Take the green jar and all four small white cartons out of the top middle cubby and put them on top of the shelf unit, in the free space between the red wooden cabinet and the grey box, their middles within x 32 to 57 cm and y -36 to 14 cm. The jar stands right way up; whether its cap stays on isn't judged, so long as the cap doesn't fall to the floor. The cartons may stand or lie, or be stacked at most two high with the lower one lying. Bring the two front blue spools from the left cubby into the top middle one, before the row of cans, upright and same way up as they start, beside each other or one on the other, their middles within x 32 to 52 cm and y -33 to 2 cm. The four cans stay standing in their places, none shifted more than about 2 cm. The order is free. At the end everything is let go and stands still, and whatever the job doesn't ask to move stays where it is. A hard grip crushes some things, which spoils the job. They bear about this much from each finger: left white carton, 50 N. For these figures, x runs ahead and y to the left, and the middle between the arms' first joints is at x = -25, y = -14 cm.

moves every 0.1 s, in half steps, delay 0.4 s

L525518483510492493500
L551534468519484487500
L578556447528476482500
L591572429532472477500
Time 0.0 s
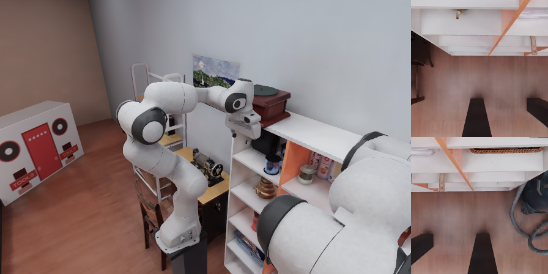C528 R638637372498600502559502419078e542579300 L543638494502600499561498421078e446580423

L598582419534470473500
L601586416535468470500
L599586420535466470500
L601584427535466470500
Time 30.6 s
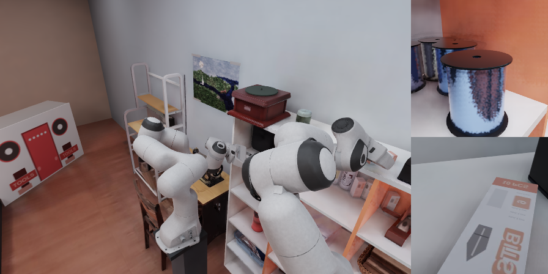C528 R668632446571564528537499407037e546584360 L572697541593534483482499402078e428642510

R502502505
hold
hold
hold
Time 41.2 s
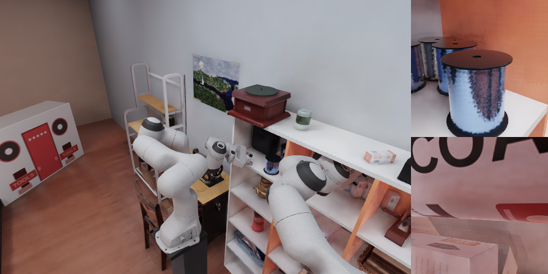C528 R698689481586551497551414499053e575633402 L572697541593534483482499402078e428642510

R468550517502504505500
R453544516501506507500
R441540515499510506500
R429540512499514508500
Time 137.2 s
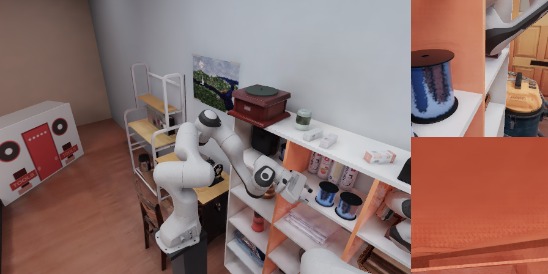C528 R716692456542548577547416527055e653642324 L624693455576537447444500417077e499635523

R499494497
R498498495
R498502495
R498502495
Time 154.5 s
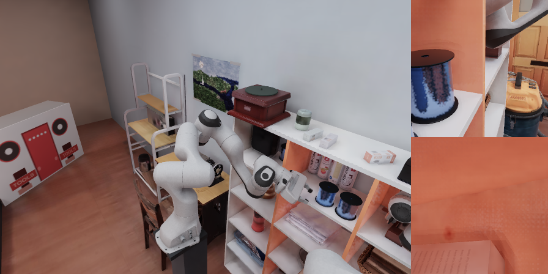C528 R725689446566540564539410517049e653643315 L624693455576537447444500417077e499635523

hold
R498498505499498502500
R494496508498496504500
R492496512498494504500
R491496516497494503500
R494496519497492503500
R495494522497492503500
R499494522498492504500
R502494521498492504500
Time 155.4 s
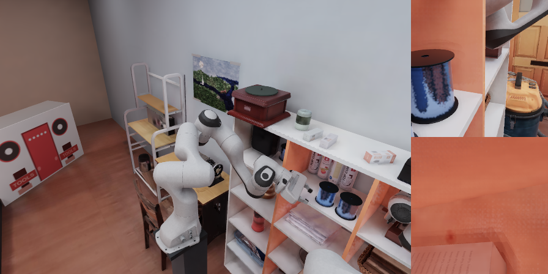C528 R724689447565540565539410517049e653643315 L624693455576537447444500417077e499635523

R504494520498494504500
R506494520497494503500
R508494521497494501500
R508492521497494501500
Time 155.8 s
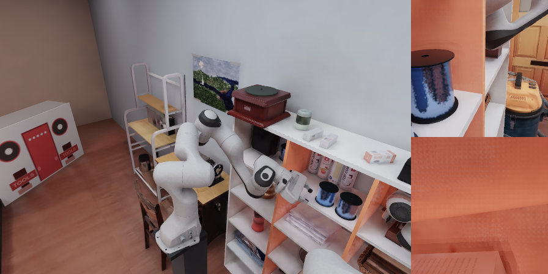C528 R722689450562540567538410519049e653643317 L624693455576537447444500417077e499635523

R510492522499492502500
R507492523498492504500
R511492525498492504500
R510492526498492504500
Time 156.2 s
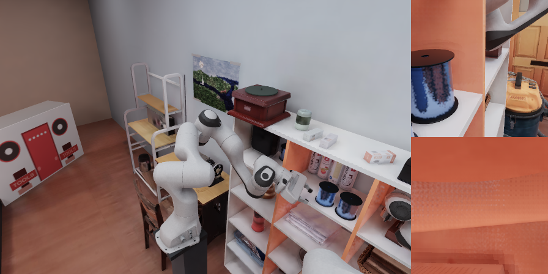C528 R722690453560541569537410521049e653644320 L624693455576537447444500417077e499635523

R511492520
R512492516
R513490510
R514490508
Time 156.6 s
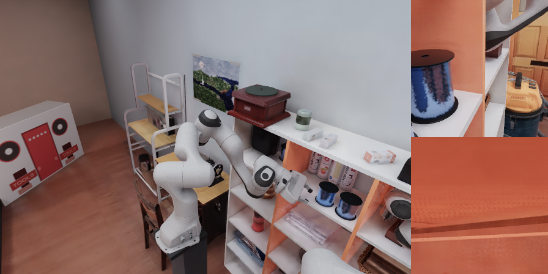C528 R722690456557541571537410522049e653644323 L624693455576537447444500417077e499635523

R515490507
R513490506
R511490505
R500500500500500500500
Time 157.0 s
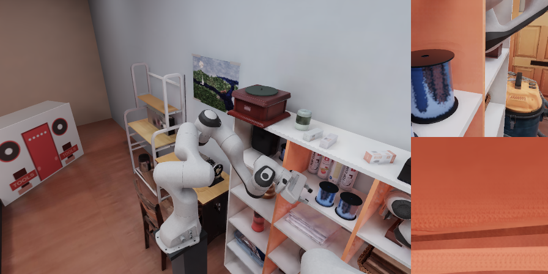C528 R721690457555541573537410523049e653645324 L624693455576537447444500417077e499635523

hold
R498500499
hold
R501496498
R501494498
R501494498
R501492498
R501492498
R503492497
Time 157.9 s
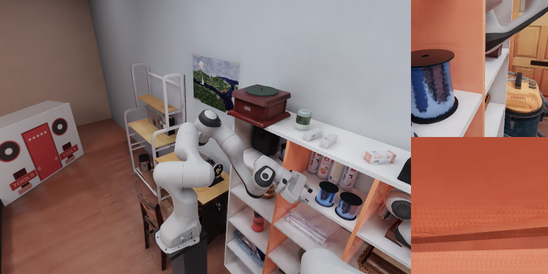C528 R721691457554541573537410523049e653645324 L624693455576537447444500417077e499635523

R502494496
R502494496
R502494496
R502494496
R501494498
R500494500
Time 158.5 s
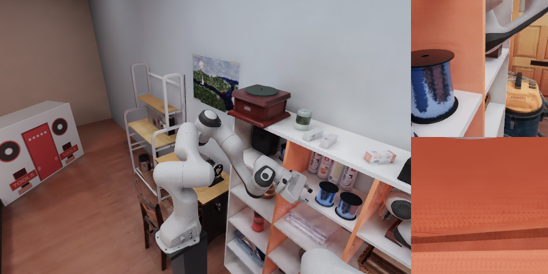C528 R721691457554541573537410524049e653645324 L624693455576537447444500417077e499635523

R497496501
hold
hold
hold
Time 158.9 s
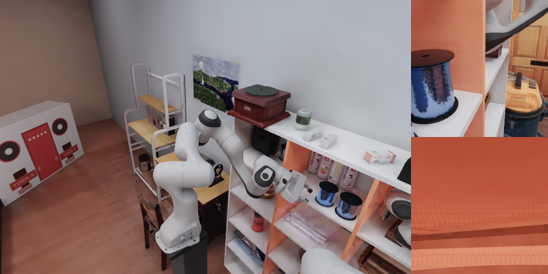C528 R721690456555541573537410523049e653646324 L624693455576537447444500417077e499635523

hold
hold
hold
R494500493
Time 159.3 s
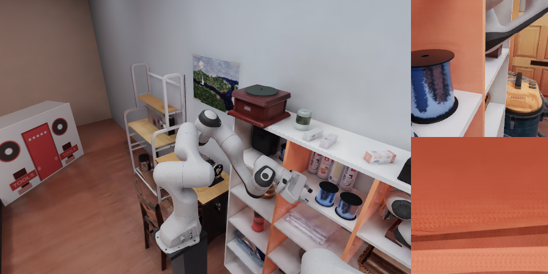C528 R721690457555541573537410523049e653645323 L624693455576537447444500417077e499635523

R488500488
R486498476496506500500
R485498465494510499500
R481500459492512499500
R479500458490512498500
R480500461490512498500
R483500468493508497500
R485498474495508498500
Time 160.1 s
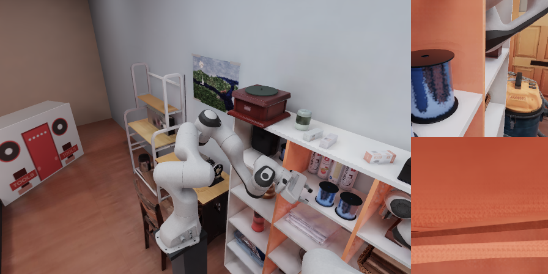C528 R721689455557542571538410523049e653645321 L624693455576537447444500417077e499635523

R487500475496508498500
R488500473496510498500
R487500470496512498500
R487500475498510499500
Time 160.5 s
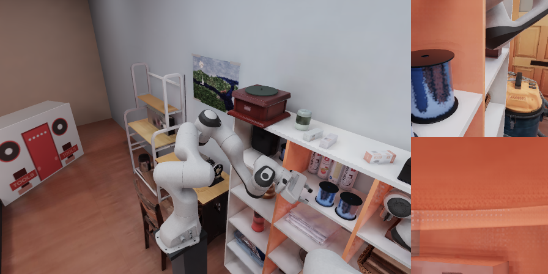C528 R719689451561544566538411525049e653643316 L624693455576537447444500417077e499635523

R489500480498506499500
R491500485
R495502487
R496502489
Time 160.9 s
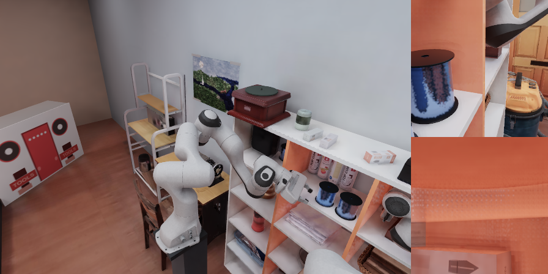C528 R719689448563546562539411526049e652640314 L624693455576537447444500417077e499635523

R496504489
R496504489
R498504490
R499500493
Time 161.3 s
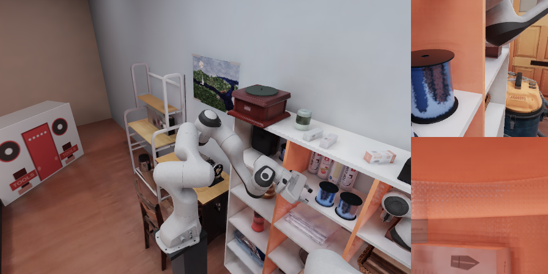C528 R718688448564546562539412526049e652639313 L624693455576537447444500417077e499635523

hold
hold
R498500504
R498504504
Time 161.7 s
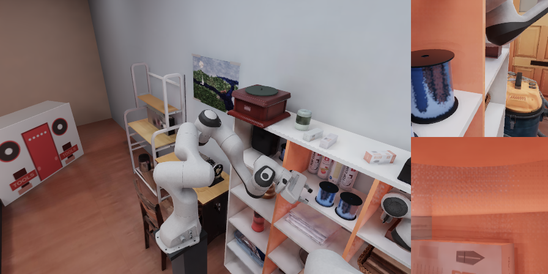C528 R717689446565546561538411526049e652637313 L624693455576537447444500417077e499635523

R498504504
R500502504
R500502504
R500502504
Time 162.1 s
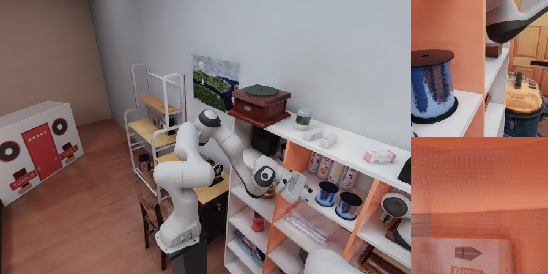C528 R717688446565546560539411526049e651635313 L624693455576537447444500417077e499635523

R500502504
R500502504
R500502504
R501502503
R501502503
R503502503
R503502503
R503502503
R503500503
R504500502
R504498502
R504496502
R504496502
R504496502
hold
